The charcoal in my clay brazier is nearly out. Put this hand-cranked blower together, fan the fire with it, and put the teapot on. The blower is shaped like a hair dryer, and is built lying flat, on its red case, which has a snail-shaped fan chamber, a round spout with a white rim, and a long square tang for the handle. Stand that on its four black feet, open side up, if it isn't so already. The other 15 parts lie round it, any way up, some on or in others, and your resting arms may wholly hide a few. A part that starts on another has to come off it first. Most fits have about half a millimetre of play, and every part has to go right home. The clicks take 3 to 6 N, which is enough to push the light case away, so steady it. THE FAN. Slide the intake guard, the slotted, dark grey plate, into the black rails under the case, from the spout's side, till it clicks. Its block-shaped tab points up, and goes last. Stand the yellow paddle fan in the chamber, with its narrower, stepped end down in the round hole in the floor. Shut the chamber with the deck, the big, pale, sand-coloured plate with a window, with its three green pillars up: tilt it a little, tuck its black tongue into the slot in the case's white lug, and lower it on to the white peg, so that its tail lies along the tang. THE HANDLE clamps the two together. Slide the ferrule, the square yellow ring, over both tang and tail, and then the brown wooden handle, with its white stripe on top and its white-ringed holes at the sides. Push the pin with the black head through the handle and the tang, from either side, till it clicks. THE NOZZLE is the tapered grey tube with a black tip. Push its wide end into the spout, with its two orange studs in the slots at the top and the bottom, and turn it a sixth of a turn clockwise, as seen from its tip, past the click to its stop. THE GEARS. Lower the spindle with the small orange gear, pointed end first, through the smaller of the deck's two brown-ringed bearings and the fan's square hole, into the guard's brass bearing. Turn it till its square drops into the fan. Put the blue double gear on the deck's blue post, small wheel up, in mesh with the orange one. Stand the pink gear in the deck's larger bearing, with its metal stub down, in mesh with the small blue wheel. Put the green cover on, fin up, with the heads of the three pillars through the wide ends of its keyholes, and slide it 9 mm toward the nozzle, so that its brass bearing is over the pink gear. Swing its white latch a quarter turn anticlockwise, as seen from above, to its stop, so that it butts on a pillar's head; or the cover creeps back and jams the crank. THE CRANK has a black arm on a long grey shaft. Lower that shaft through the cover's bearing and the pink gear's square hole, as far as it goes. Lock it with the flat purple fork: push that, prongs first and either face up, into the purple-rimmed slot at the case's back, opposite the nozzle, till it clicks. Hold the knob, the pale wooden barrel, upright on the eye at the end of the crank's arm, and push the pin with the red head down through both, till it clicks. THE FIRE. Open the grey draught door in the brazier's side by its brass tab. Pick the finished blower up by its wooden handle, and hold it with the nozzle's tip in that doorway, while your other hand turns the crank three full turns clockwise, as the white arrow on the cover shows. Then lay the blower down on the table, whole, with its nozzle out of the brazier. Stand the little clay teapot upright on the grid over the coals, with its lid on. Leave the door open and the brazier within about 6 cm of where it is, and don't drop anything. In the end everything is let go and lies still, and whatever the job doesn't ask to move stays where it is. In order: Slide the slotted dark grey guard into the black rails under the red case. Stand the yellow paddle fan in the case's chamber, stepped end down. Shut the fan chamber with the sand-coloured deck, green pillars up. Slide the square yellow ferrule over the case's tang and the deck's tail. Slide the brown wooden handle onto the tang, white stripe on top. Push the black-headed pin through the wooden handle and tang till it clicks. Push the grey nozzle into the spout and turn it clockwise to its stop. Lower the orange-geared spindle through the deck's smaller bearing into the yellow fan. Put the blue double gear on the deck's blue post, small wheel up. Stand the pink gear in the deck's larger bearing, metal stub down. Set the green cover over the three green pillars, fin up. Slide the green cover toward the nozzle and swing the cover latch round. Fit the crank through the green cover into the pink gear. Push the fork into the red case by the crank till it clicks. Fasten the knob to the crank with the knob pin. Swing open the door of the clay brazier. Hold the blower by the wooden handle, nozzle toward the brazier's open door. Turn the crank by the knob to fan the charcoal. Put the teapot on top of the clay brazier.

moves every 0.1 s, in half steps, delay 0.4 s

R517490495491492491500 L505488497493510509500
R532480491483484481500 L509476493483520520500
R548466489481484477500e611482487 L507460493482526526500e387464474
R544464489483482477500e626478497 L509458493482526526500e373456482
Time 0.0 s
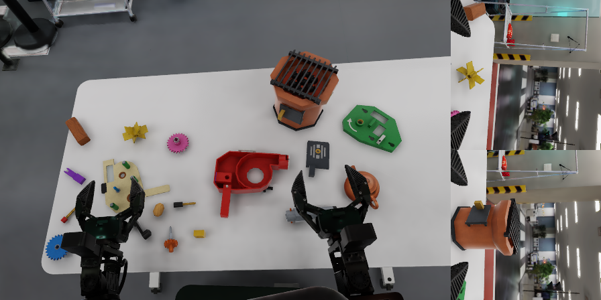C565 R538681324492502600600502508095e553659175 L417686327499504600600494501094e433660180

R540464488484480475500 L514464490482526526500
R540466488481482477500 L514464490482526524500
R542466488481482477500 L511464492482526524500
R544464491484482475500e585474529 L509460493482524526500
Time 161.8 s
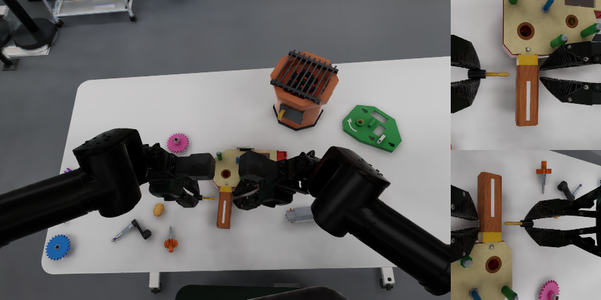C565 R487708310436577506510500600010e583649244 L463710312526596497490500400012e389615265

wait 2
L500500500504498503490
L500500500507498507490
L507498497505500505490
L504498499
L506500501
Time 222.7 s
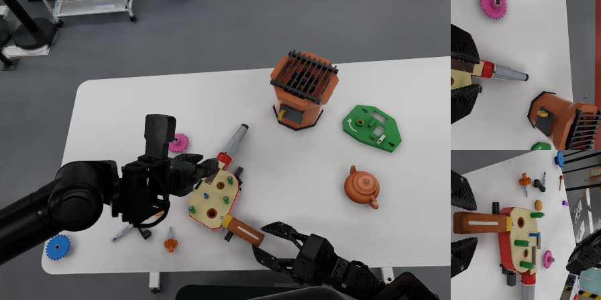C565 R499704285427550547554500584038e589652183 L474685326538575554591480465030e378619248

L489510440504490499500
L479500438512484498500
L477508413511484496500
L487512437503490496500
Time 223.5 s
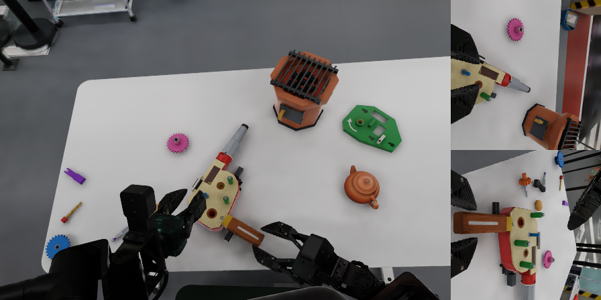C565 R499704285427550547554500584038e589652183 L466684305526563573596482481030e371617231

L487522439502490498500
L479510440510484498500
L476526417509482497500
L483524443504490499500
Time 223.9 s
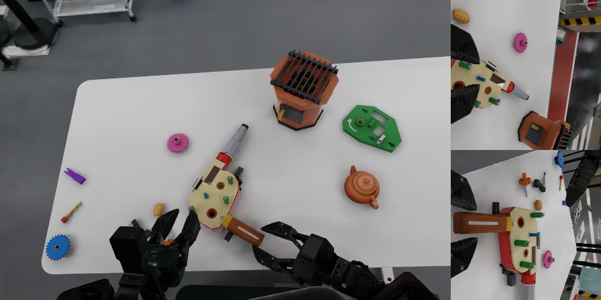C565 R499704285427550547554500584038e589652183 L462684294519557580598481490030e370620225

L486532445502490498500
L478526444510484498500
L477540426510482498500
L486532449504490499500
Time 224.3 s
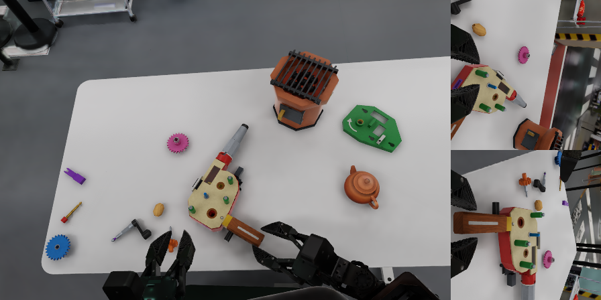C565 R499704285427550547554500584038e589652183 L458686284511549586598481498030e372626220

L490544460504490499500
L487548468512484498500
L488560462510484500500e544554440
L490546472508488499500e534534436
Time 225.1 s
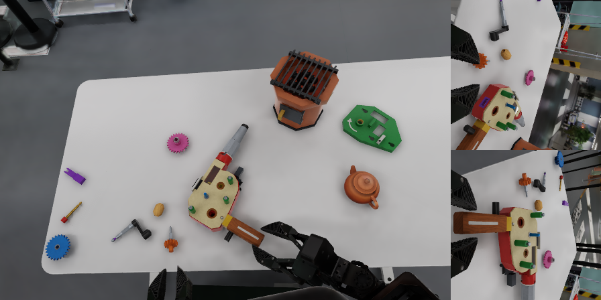C565 R499704285427550547554500584038e589652183 L452699268494535593596476515030e383642208

L497514506504496499500e517508456
L492518499
L493516503502496500500
L495514503e517506470
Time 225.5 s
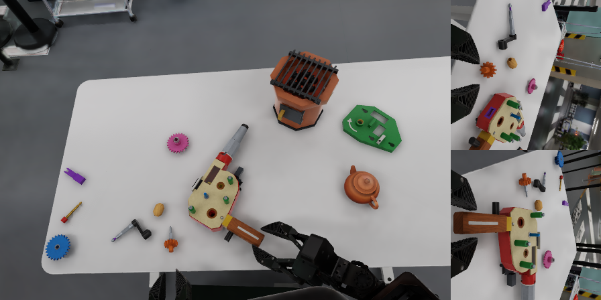C565 R499704285427550547554500584038e589652183 L450703269491532594595476518030e386645204

L497512504502498500500e518506464
L492510497
L496504499
hold
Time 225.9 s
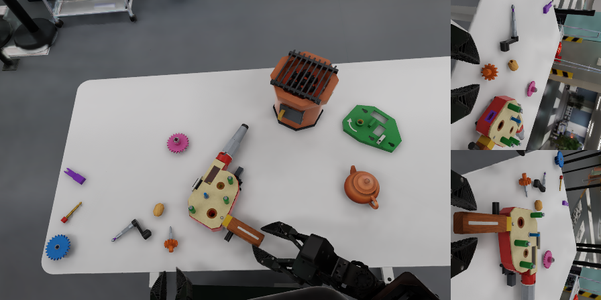C565 R499704285427550547554500584038e589652183 L450706271489530595595474519030e390647198

hold
hold
L499510518
L496516536502500498500
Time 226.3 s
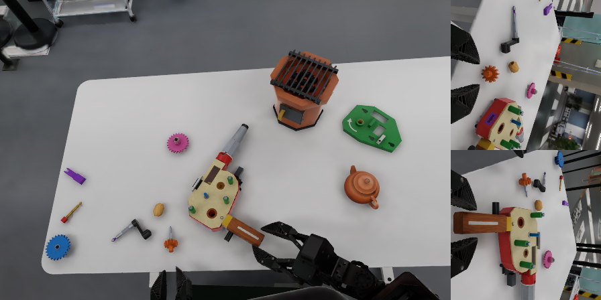C565 R499704285427550547554500584038e589652183 L449707271487530594595475521030e391648195

L496510540
L495506532e509506497
L496506528e507504493
L493508521
L495506517
L500504516
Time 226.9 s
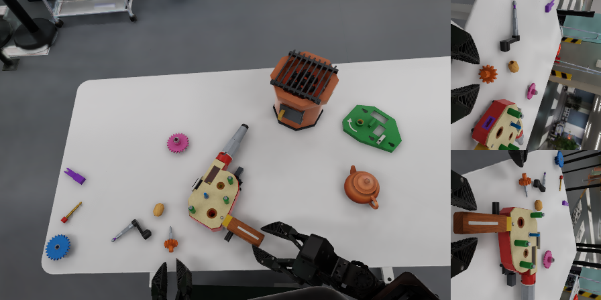C565 R499704285427550547554500584038e589652183 L449710277488529595594474520030e392649196

L500502512
L500502512
L500502514
L500502516
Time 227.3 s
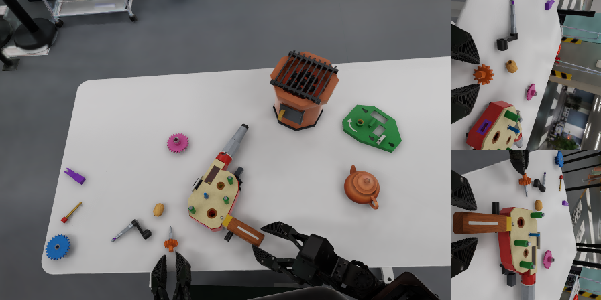C565 R499704285427550547554500584038e589652183 L447711280487530595594474521030e393650196

L498500510
L499500504
L502500502500500500470
L502500502500500500470
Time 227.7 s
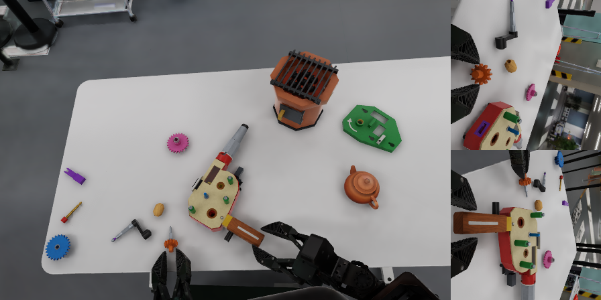C565 R499704285427550547554500584038e589652183 L447712283487530595594474521030e393650197

L502500502500500500478
L500498500500500500490
L500498500500500500490
L500500500500500500490
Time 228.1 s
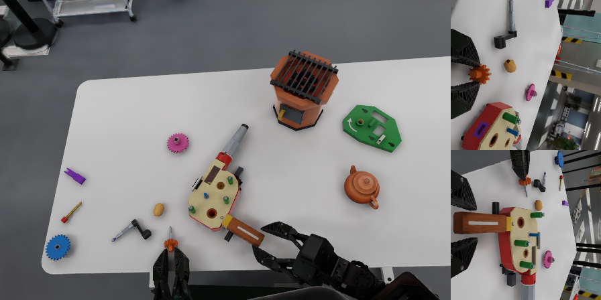C565 R499704285427550547554500584038e589652183 L447712283487530595594474521011e393650198

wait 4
L502476500499504504490
L502452502497508508490
L506444503494520511490
L508450501489528517490
L508454501487530518490
L512450504489530519490
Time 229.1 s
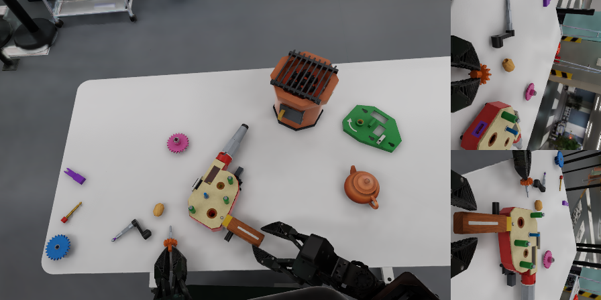C565 R499704285427550547554500584038e589652183 L447708284489530595596478519011e389646199

L511452506489530519490
L511452506489530519490
L511450506489530519490
L509450505489530519490
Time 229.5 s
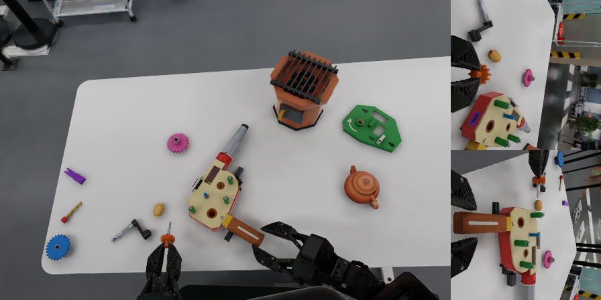C565 R499704285427550547554500584038e589652183 L448699284503538593600492500011e377633206

L511448510491530519490
L511448510491530519490
L512450514491530519490
L514450516491532519490
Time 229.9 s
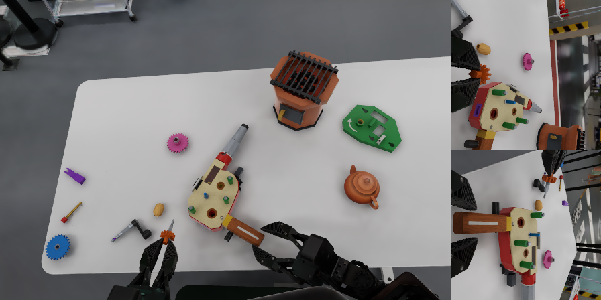C565 R499704285427550547554500584038e589652183 L449691284516548586598505479011e368615214

L519450521491532519490
L520452525493530521490
L524454530495530519490
L525456534495532519490
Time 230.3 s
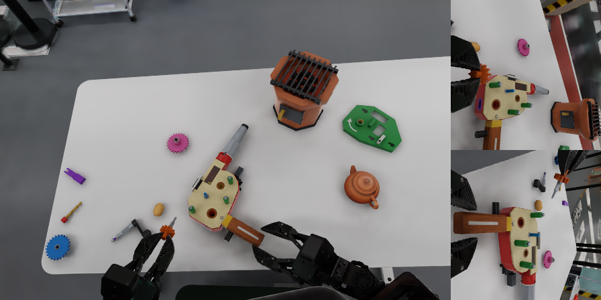C565 R499704285427550547554500584038e589652183 L451684286526558577589515458011e365597221

L526462538495530519490
L529462545495530519490
L533468546495530517490
L530468555498528516490
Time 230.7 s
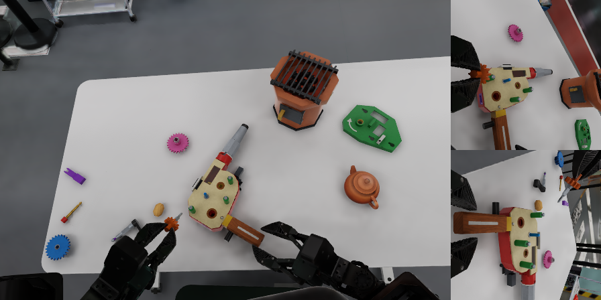C565 R499704285427550547554500584038e589652183 L455678289532570564575522438011e365590225

L532474554496528516490
L534478554493528517490
L535486546491530519490e563524617
L534490542491530519490e551478605
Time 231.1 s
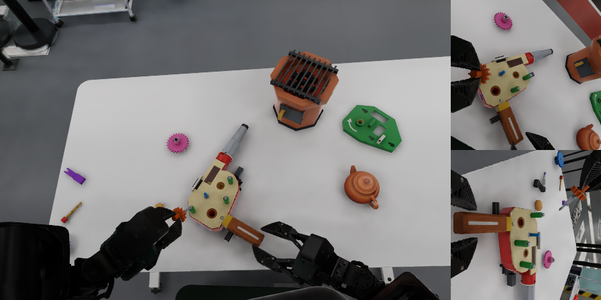C565 R499704285427550547554500584038e589652183 L460675294534579551556526421011e369606232

L526496542491530521490
L529500537489530521490
L525504532490530523490
L524508530490530523490e536408566
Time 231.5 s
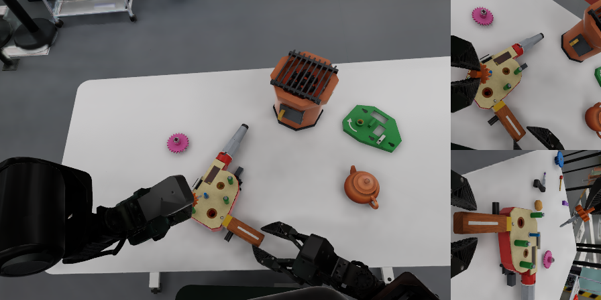C565 R499704285427550547554500584038e589652183 L466672302533587538534527410011e381619251

L524510530488530523490e541402561
L517512537490528525490
L515518535490528523490
L514524530488530523490
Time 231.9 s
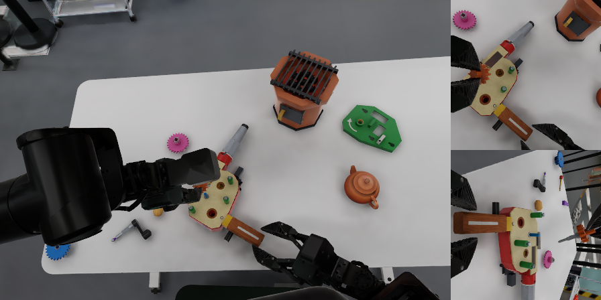C565 R499704285427550547554500584038e589652183 L473673308527593524510522403011e389607267

L508532526488528524490
L505538523490528523490
L502540516491526521490
L496538512491522519490
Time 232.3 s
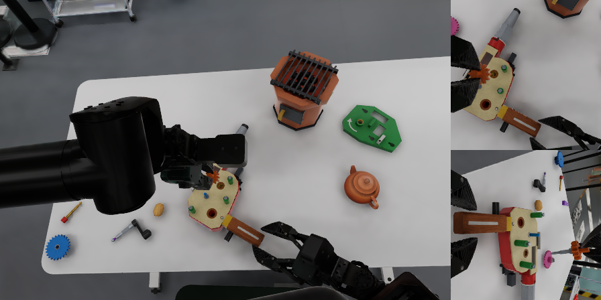C565 R499704285427550547554500584038e589652183 L477676315517598511486514402011e399593277

L499530508492518515490
L497524506496508510490
L497520506
L498518502500502502490
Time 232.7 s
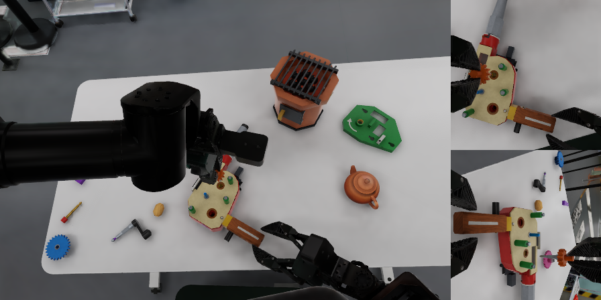C565 R499704285427550547554500584038e589652183 L479682317506600503468505405011e408588282

L496520499
L498520500
L498520500
L500514502500502502490
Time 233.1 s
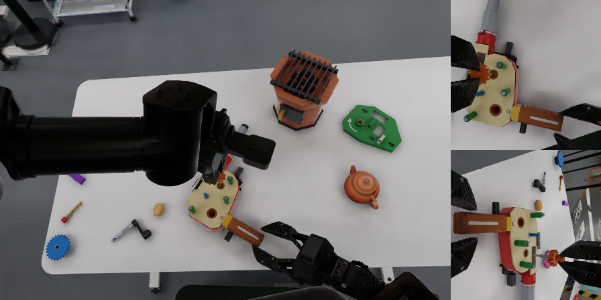C565 R499704285427550547554500584038e589652183 L479686318501600501462501407011e413588284

L500508500
L500504500
L498504500
L498504500
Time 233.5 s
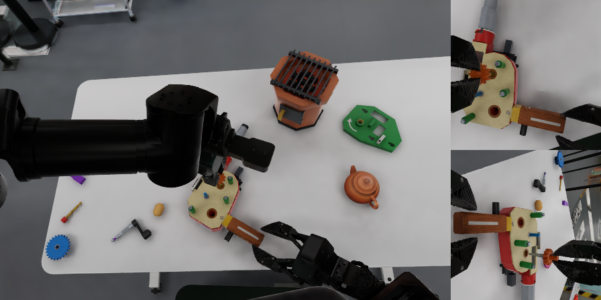C565 R499704285427550547554500584038e589652183 L479689318500600500462500408011e414589284

L498504498
L498502498
hold
hold
L500500500500488500490
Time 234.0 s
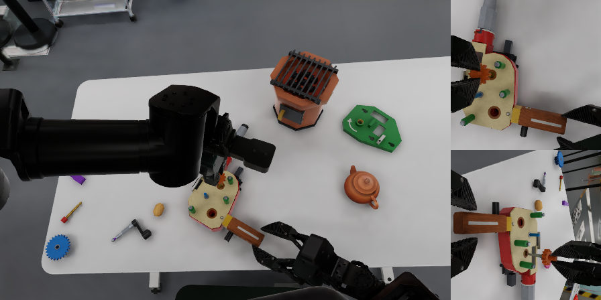C565 R499704285427550547554500584038e589652183 L479690318500600500461500408011e415589285

L498500500500476500490
L504498501500470498490
L506498501500470498490
L506498501500470498490
L506498501500470498490
L504498501500470498490
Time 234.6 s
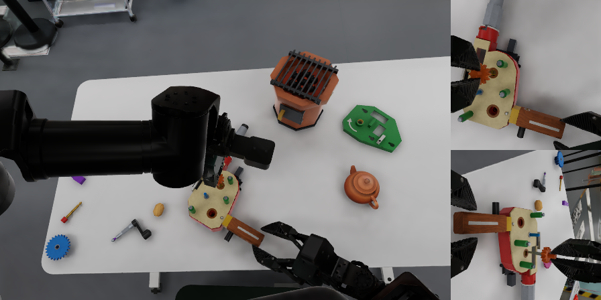C565 R499704285427550547554500584038e589652183 L478690318499600500475500403011e416592285

L506498501500470498490
L506498501501470496490
L506498499501470496490
L504498499498482498490e508510501
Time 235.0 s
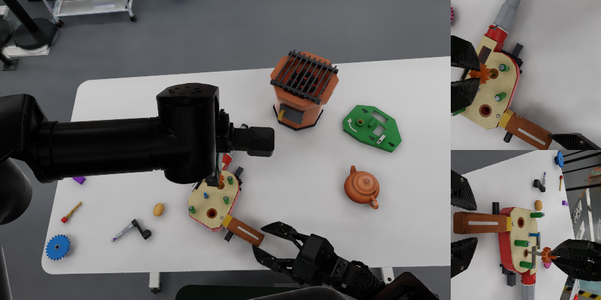C565 R499704285427550547554500584038e589652183 L478690318499600500496500400011e417597285

L507498497e506492503
L501500508
L499510504
L500514500
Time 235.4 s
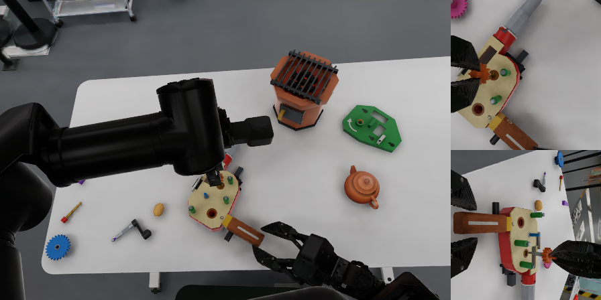C565 R499704285427550547554500584038e589652183 L479691317500600499514499401011e419603285

L498514500
L500514502e504484503
L500514502e503478505
L495510507
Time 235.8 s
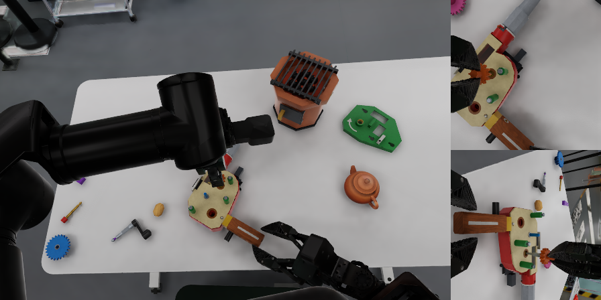C565 R499704285427550547554500584038e589652183 L479691318501600500514500401011e419602285

L497512506
L500512502
L500512500e506486503
L500514502e506482503
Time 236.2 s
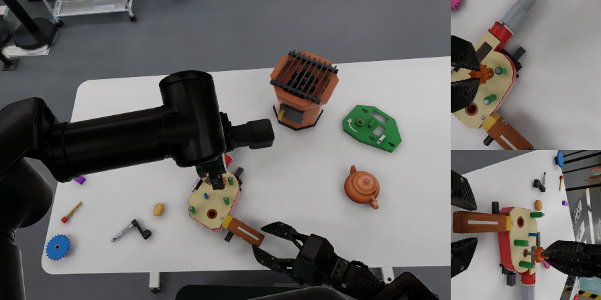C565 R499704285427550547554500584038e589652183 L479694318501600500514500401011e420601286

L495510505
L497512504
L500512502
L500514500e506488503
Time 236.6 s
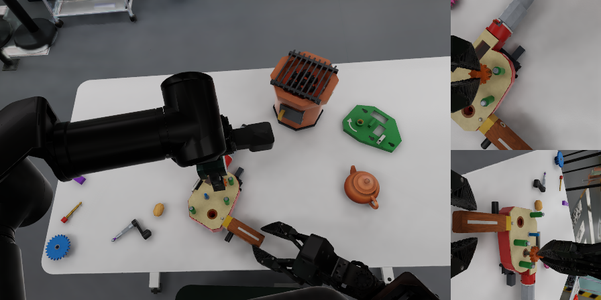C565 R499704285427550547554500584038e589652183 L479697318501600500514499401011e421600286

L500514502e506484503
L495512505
L495510503
L498506502
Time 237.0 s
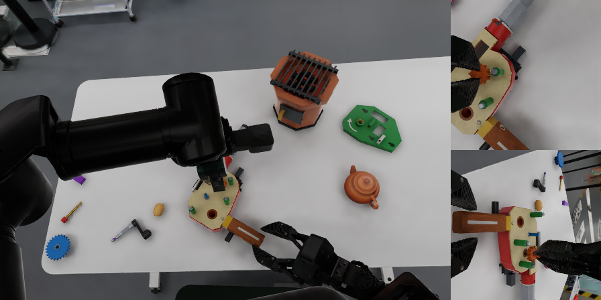C565 R499704285427550547554500584038e589652183 L479699318501600499514499401011e421600286

hold
hold
hold
L500500502502500500514
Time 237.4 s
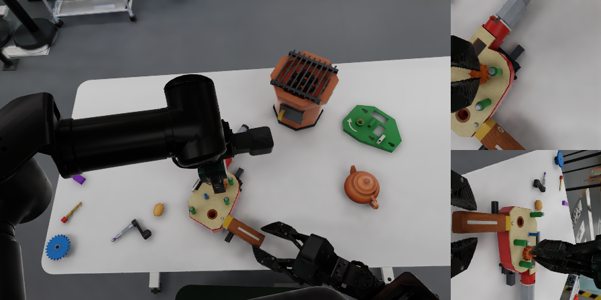C565 R499704285427550547554500584038e589652183 L479702318501600500514499401011e422599287

L500498502502500500508
L500484502500500500506
L500468500
L502446502e498450502
L502432500e498438500
L498452510
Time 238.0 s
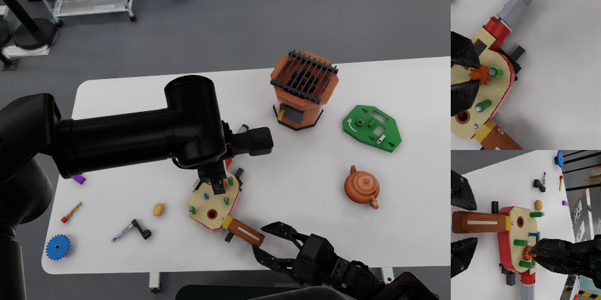C565 R499704285427550547554500584038e589652183 L478701318500600500514500401018e422597287

L499482504
L499500496
L499500496
L499500496
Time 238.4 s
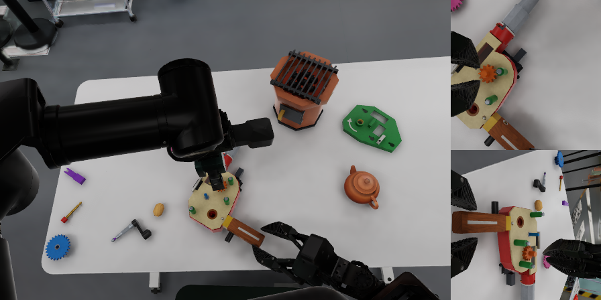C565 R499704285427550547554500584038e589652183 L479691319501600501514500401018e422591287

hold
hold
hold
hold
L486476496
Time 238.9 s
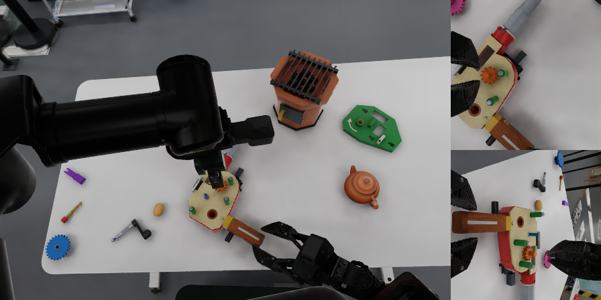C565 R499704285427550547554500584038e589652183 L479691318501600500514500401018e421589286

L475454492500498502500
L453464491502494502500
L442484485502494502500
L434498482501494504500e456470481
L438502480501494504540e463466480
L429504487501492506540
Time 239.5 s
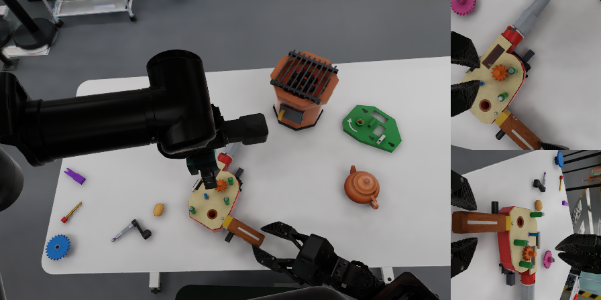C565 R499704285427550547554500584038e589652183 L473686316499600500516500401018e417586285

L430508483499492504540
L432508481499494504535
L430508481501494506524e462482474
L434508482501494506515e467478477
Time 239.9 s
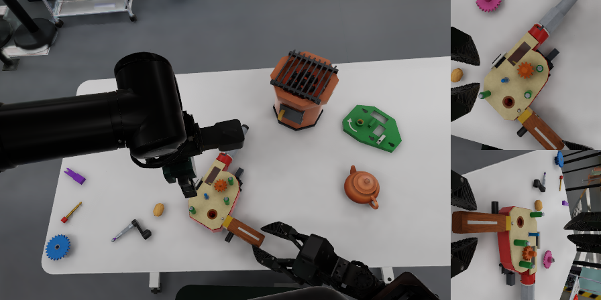C565 R499704285427550547554500584038e589652183 L460686312496600499521500402045e408582281

L432508481499494504506
L430510483499492504500
L434510482499492506500
L434508482499494506500e470488473
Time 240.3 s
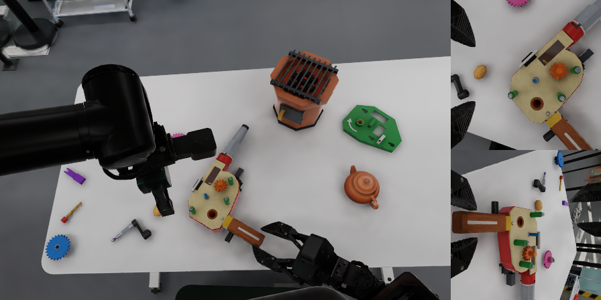C565 R499704285427550547554500584038e589652183 L446688308493600498526500403079e399581276

L430508481499494506500e468484469
L430508481499492506500
L432508481499492504500
L432508481499494504500
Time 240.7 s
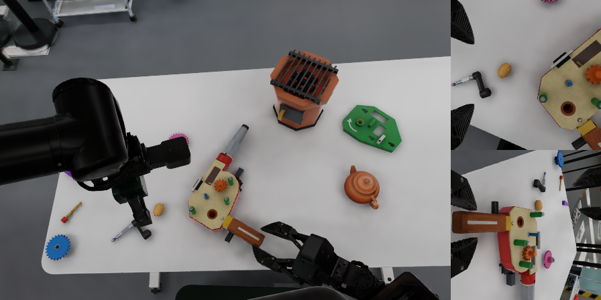C565 R499704285427550547554500584038e589652183 L433690304490599497530500405080e392580270

L434508480497494506500
L435510478497492506500e478492472
L430510479499492506500
L430508481499492506500
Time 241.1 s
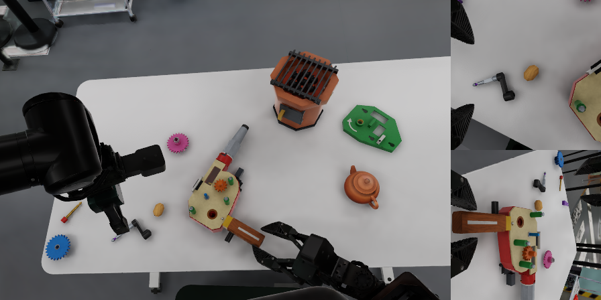C565 R499704285427550547554500584038e589652183 L419691300487599495535500406080e386579264

L434508480497492506500
L432508479497492506500
L432508479497492506500
L432510479497492504500
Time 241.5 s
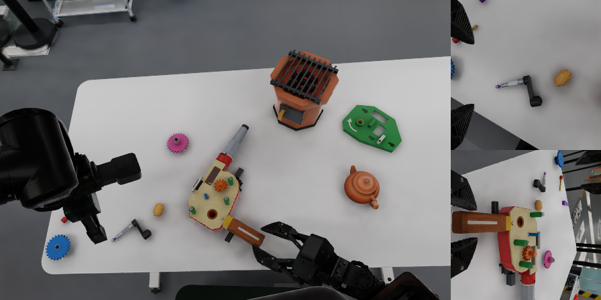C565 R499704285427550547554500584038e589652183 L405693295483598492541500409080e380578258

L436512482497494504500
L442512483499494504500
L459508490499494504500
L471512491e499500496
